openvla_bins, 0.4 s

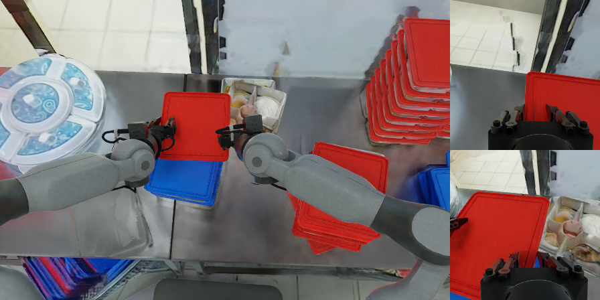R 2 -47 1125, -30 -19 94, 95 -18 27, 33. L -172 -91 1148, 11 -43 89, 99 -5 -15, 38. Camera 1261, 0 -41 -91

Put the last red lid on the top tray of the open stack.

132 126 130 126 130 130 88 132 125 130 129 129 129 101
